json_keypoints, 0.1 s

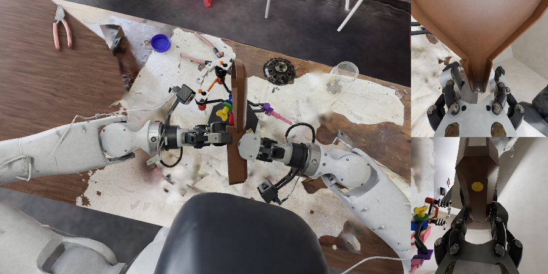R 347 -15 311, -1 100 4, -42 -4 91, 50. L 357 21 318, 24 -97 6, -40 -4 91, 73. Camera 159 27 868, 31 7 -95, 22 -98 0
{"right": {"points": [347.6, -134.8, 305.9, 361.4, -13.4, 279.7, 332.3, -16.4, 342.8]}, "left": {"points": [328.3, 137.2, 310.7, 337.9, 18.9, 360.6, 375.3, 22.7, 275.3]}}

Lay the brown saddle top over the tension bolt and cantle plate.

{"right": {"points": [347.6, -134.8, 306.0, 352.9, -14.3, 298.2, 340.8, -15.5, 324.4]}, "left": {"points": [324.0, 155.6, 309.5, 334.3, 37.5, 360.1, 371.8, 41.3, 274.1]}}
